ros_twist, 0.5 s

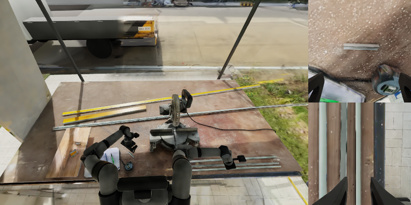R 194 -619 111, -1 -48 -88, -100 2 0, 26. L 374 149 96, -14 0 -99, -65 -75 9, 88. Camera -119 -39 1187, 68 -3 -73, -6 -100 -1

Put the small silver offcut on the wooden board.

right_twist: {linear: {x: 0.000, y: 0.000, z: 0.000}, angular: {x: 0.00, y: 0.00, z: 0.00}}
right_gripper: {position: 0.026}
left_twist: {linear: {x: -0.010, y: -0.020, z: -0.040}, angular: {x: 0.16, y: -0.02, z: -0.16}}
left_gripper: {position: 0.089}
